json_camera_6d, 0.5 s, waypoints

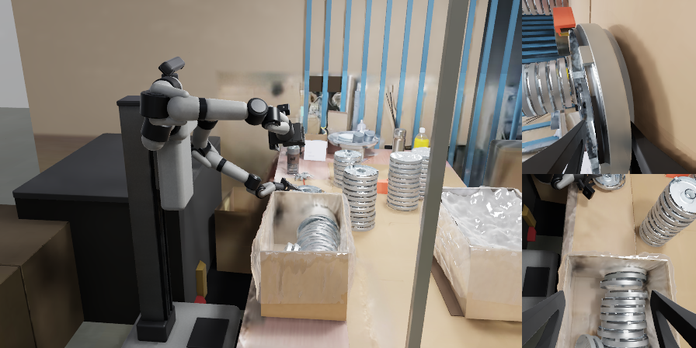R 94 -92 1596, 20 42 89, 98 -12 -16, 70. L 173 91 2257, 89 21 41, -32 92 24, 33. Camera 889, 0 -94 -34
{"right": {"position": [0.094, -0.092, 1.596], "rotation": [-0.043, -0.899, 0.436, 0.980, -0.124, -0.157], "gripper": 0.070}, "left": {"position": [0.173, 0.091, 2.257], "rotation": [0.323, 0.340, -0.883, -0.322, 0.917, 0.236], "gripper": 0.033}}

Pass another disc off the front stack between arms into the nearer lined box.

{"right": {"position": [0.094, -0.092, 1.596], "rotation": [-0.043, -0.899, 0.436, 0.980, -0.124, -0.157], "gripper": 0.070}, "left": {"position": [0.173, 0.030, 2.232], "rotation": [0.326, 0.330, -0.886, -0.357, 0.911, 0.208], "gripper": 0.000}}
